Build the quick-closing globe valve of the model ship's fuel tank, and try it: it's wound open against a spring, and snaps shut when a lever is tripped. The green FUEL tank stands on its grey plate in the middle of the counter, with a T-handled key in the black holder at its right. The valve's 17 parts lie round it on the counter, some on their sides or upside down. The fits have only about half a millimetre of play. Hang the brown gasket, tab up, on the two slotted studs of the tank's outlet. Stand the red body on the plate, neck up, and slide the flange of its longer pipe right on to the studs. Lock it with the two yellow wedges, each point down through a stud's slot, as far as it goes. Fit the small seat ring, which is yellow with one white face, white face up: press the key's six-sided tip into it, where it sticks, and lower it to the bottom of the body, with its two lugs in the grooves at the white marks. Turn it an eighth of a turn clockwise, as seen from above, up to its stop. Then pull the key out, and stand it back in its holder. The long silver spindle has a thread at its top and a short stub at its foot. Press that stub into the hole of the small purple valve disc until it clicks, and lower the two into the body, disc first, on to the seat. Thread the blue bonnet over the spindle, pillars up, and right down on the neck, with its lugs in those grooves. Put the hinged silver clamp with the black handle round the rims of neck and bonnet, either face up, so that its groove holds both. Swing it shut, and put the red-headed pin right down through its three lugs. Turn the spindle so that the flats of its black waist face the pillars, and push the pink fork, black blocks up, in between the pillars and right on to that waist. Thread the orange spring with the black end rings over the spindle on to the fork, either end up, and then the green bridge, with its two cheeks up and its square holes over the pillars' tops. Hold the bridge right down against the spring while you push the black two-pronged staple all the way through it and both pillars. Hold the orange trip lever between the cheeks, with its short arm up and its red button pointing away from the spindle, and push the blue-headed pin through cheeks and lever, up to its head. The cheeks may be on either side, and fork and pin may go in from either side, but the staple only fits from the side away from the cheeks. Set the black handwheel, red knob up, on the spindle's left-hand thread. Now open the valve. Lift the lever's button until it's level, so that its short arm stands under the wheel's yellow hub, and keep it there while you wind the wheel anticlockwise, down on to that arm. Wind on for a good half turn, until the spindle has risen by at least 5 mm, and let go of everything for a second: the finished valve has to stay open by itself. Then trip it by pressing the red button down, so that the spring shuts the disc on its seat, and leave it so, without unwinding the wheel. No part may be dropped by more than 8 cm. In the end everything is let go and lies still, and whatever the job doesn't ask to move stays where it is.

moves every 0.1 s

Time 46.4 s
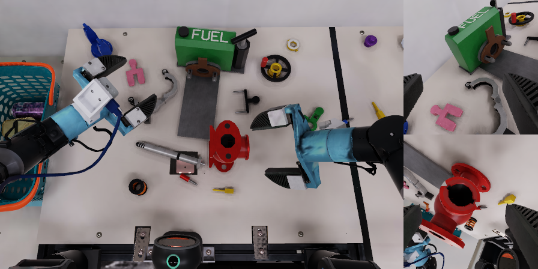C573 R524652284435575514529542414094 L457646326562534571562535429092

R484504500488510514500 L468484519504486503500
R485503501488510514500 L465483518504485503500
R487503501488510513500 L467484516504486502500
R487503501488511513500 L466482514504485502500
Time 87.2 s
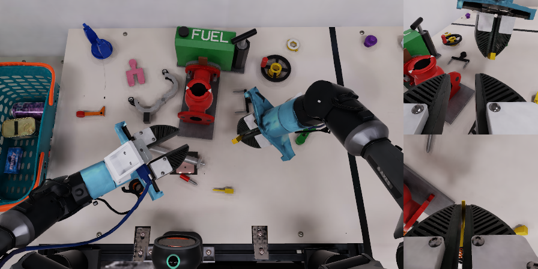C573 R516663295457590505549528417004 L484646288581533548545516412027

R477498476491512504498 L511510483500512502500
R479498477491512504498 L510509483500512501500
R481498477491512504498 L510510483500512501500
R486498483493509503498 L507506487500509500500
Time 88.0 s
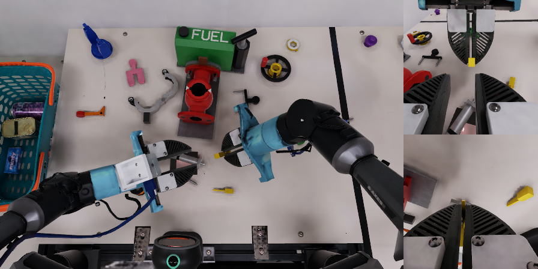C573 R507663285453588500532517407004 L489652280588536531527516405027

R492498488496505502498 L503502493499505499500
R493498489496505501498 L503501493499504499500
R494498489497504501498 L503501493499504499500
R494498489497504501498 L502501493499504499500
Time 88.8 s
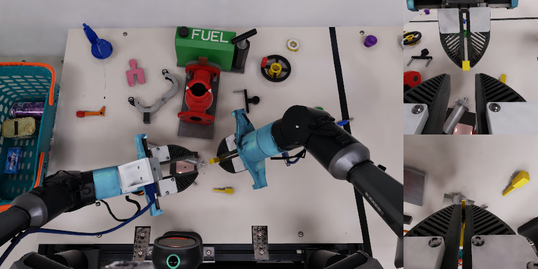C573 R504663281452588498526511404004 L490654277589537525521514403027

R499498496 L500498499
R499498496 L500498499
R499499497 L500499498
R499499498
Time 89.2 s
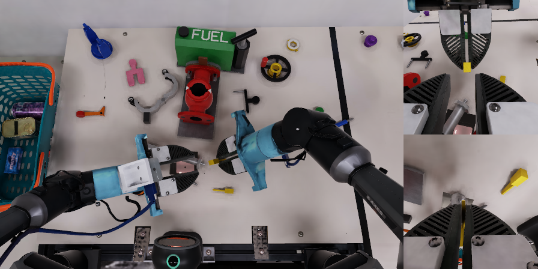C573 R504662280451587498525512404004 L490653277590536525521514403027

hold
hold
hold
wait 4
L508503504500500499500
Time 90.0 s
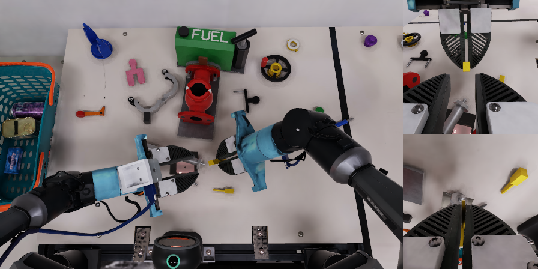C573 R504662280451587498525512404004 L490653276590536525521514403027

L515506506500499498500
L519506509
L514500509502498498500
L513498509502498498500
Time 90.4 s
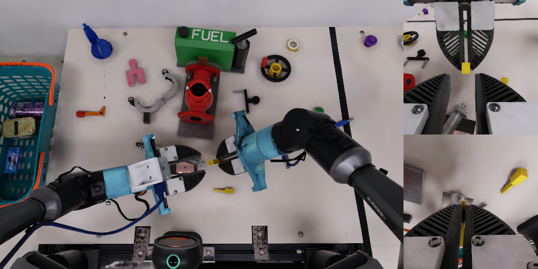C573 R504662280451587498525512404004 L494656278590536525522513403027

L512499507
L513500507
L512499507
L510498506
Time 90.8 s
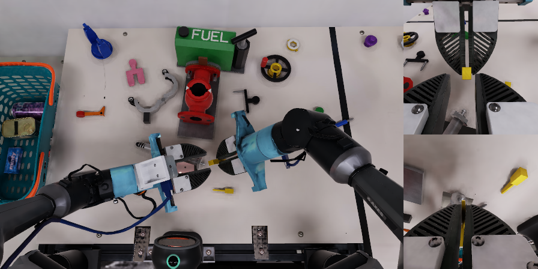C573 R504662280451587498525512404004 L497657279590535526523513403027

L510498506
L510499505
L510500506
L507499505
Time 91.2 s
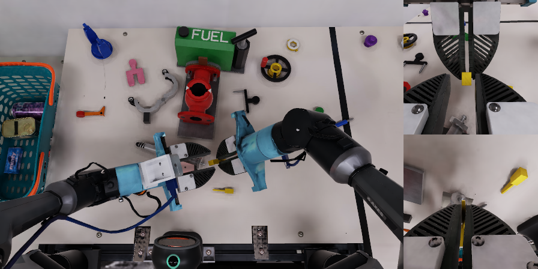C573 R504662280451587498525512404004 L499658279590535526523513403027

L505498504
L503498503
L503498503
L503498503
L503498503
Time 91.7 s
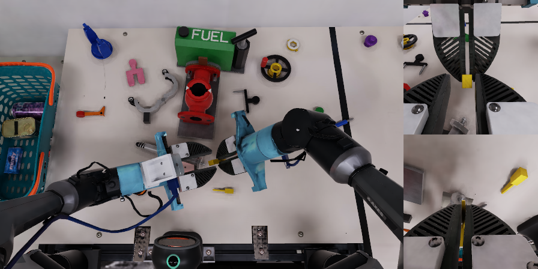C573 R504662280451587498525512404004 L500657280590534526523514404027

L502499503
L501500502
hold
hold
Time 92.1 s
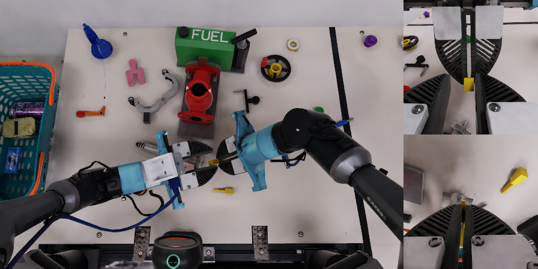C573 R504662280451587498525512404004 L500657280590534526523514404027

hold
hold
L500500500500500499473
L500500500500500499473
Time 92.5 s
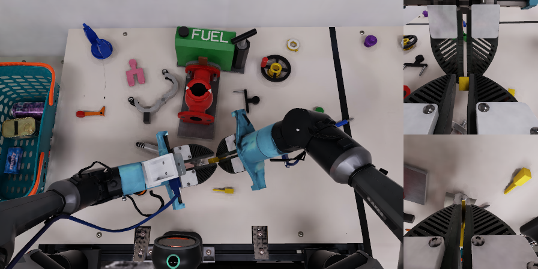C573 R504662281451587500523513404004 L500658280590535526522514404013

L499499501501500499486
R500500497 L499499501500500499490
R500500497 L500499500500500499490
R500500497 L500499500500500499490
R500500497
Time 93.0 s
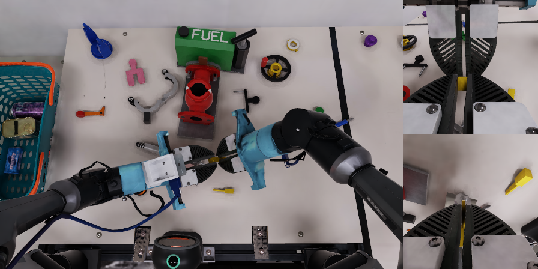C573 R504662282451587500523513404004 L500658280590534526522514404010

R500500497
R500500497
R500500498
R500500498
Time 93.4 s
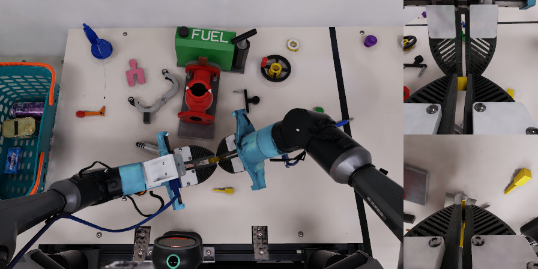C573 R504662281451587500523513404004 L500658280590534526522514403010

hold
R500500499500499500514
R500500499500499500511
R500500499500500500508
R500500503
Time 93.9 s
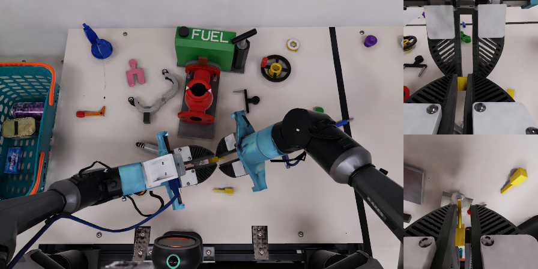C573 R504662280451587498525512404014 L500658280591534526522514404010

R500500503
R500500503
R500500503
R500500503
R500500502
R500500502
R500500502
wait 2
R505492501
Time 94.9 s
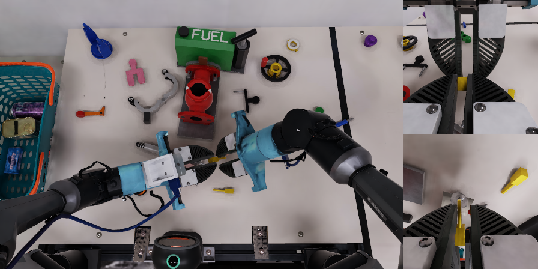C573 R504662280451587499525512404014 L500657280590534526522514404011

R511483501
R516472501
R521465501
R516474502
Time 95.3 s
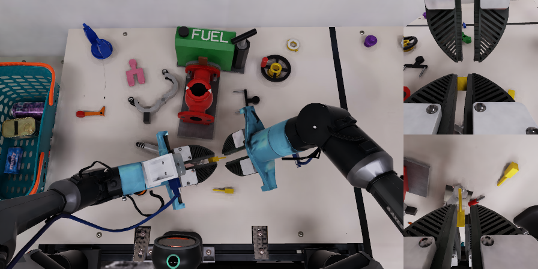C573 R508654280450587499524512404014 L500657280591534526522514404011

R510485502
R506495502
R504497503
R504497504
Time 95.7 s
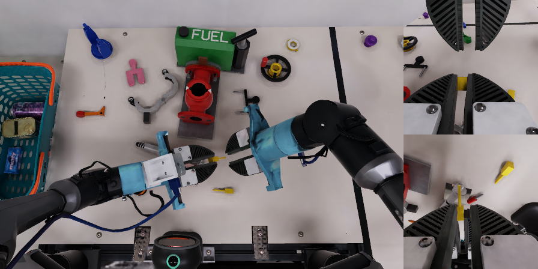C573 R509652280451587498524512404014 L500657280591534526522514404011

R503497504
R503498503
R502499502
hold
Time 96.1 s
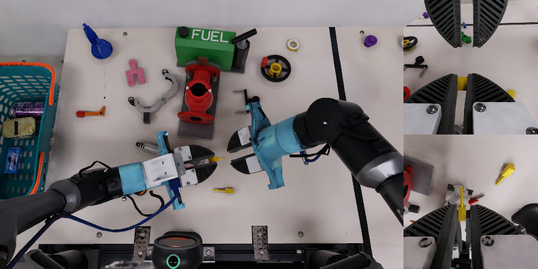C573 R510652281451587499524512404014 L500657280591534526522514404011

hold
hold
hold
R508493505507497502540 L491493511504496501490
R516487508515494505540 L483486521507492501490
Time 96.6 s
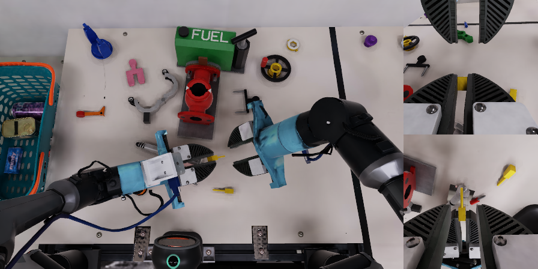C573 R512650282450587502525516405037 L499657282590534528524516404011

R514489506513494505540 L485487519506493501490
R512491504513495504540 L482485520506491501490
R512493503513495503534 L478483522507490502490
R514492504514495503518 L474480525508489502490
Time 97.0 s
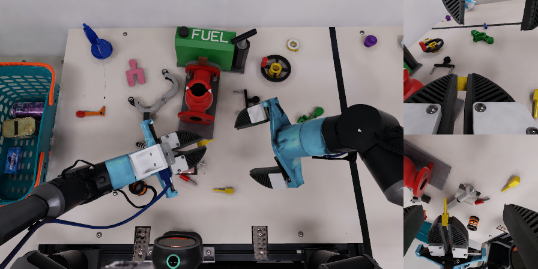C573 R517646283447584511531532410091 L493651289586532540533525409011

R514491506516495503505 L471479526509488502490
R514491506517496502500 L469479524509487502490
R514491506517496502500 L469478523509487502490
R514491506517496501500 L468480523507487503490
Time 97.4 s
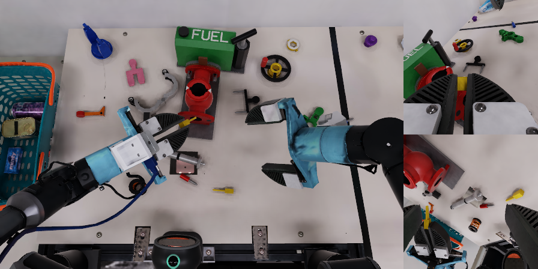C573 R522642285444579523534548419093 L483643298578529555544535418011

R514491506517497500500 L468482524506487503490
R514492506517497499500 L468482525505486503490
R514492505517497498500 L470480529504486503490
R515493505517498498500 L471478532503485503490
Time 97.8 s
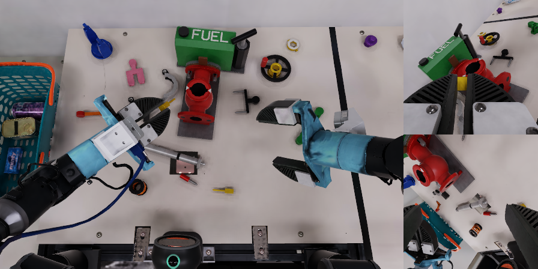C573 R527639286444575535538561431093 L473638307568529567554542427011

R515493505517498497500 L472479534502485502490
R509496504511499498500 L481485523501490500490
R509496504511499497500 L482486523499490499490
R511495504513499496500 L481484526498488499490
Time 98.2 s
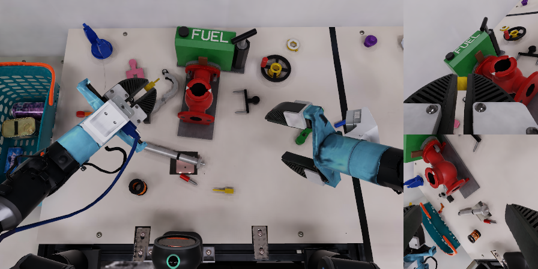C573 R531636287445571544542569441093 L466633315558529576562545435011

R514494504515499495500 L477480532498486499490
R509496503511499497500 L483486523498489499490
R510496503512500496500 L483486524497489498490
R511496503513500495500 L481486527495487497490
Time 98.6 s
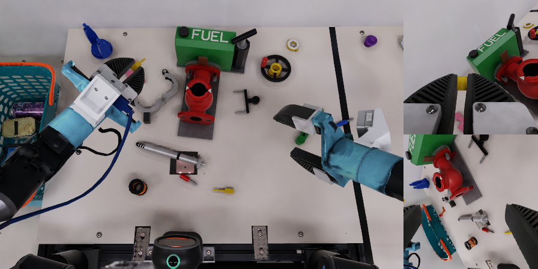C573 R535634287448567553547574452093 L460627324548530582570544443011

R514495504515500494500 L479484532495486496490
R515494504516500493500 L478483534494484496490
R516494504516500491500 L477483534494484496490
R515495503515500491500 L478484531494484496490
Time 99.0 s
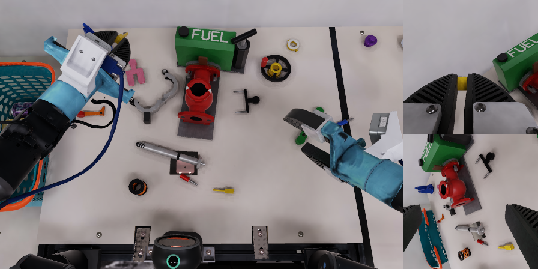C573 R540632288453562563554577465093 L453621335534533588581539455011

R510498503510501494500 L479484531494483494490
R505500503505501498500 L479484532493482493490
R502501502 L484488524493486494490
R501501502 L492491520490488492490
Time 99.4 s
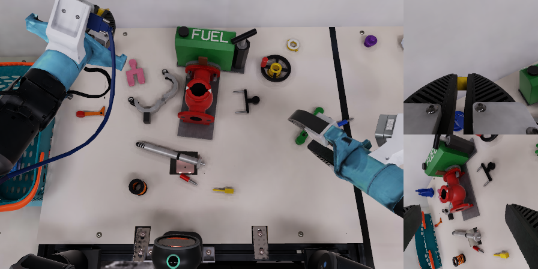C573 R541631288455559567557577470093 L446615345518536591590531470011

R500502501 L499493519488490490490
R500502501 L502492519486489488490
R500502501 L503492517486488486490
L504493514486487487490
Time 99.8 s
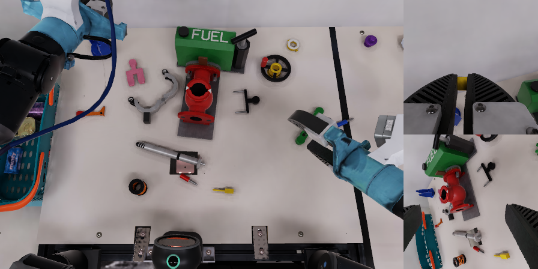C573 R541632288455559567556577470093 L445611352511547588596516479011

L508495510485487486490
L514499505483489485490
L519502501483490485490
L527506495481493486490
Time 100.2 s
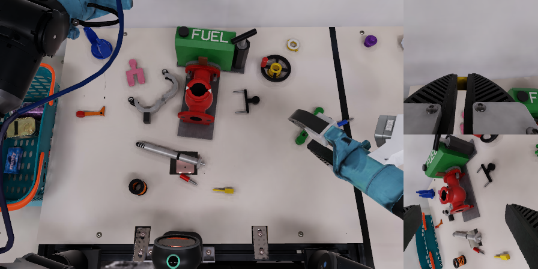C573 R542632289455559567556577470093 L448610354508560580600499491011

L533510491480494486490
L538516487480496489490
L540521484481498491490
L535520485484499494490
